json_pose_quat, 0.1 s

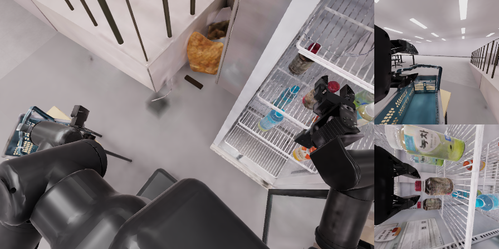R 663 -105 405, 92 13 -37, -14 99 0, 57. L -88 619 272, -41 88 -22, 12 -19 -98, 60. Camera 123 51 937, 24 20 -95, 64 -77 0
{"right": {"position": [0.663, -0.105, 0.405], "rotation": [0.558, -0.061, 0.827, 0.040], "gripper": 0.057}, "left": {"position": [-0.088, 0.619, 0.272], "rotation": [0.612, -0.759, -0.180, 0.127], "gripper": 0.060}}

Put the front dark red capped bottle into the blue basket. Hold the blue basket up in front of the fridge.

{"right": {"rotation": [0.558, -0.060, 0.827, 0.040], "gripper": 0.056}, "left": {"position": [-0.088, 0.619, 0.273], "rotation": [0.612, -0.759, -0.182, 0.129]}}
